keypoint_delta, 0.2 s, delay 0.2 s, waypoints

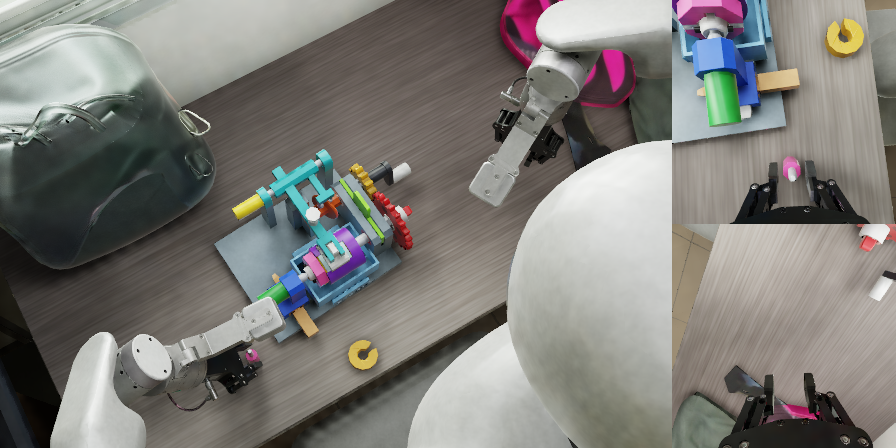R 247 1034 454, 0 100 0, -86 0 50, 28. L -125 1174 200, 44 87 23, 47 0 -88, 26. Camera 1220, 0 95 32, 100 0 0

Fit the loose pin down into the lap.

R501499500496500502503500497 L504512502498500504502500496
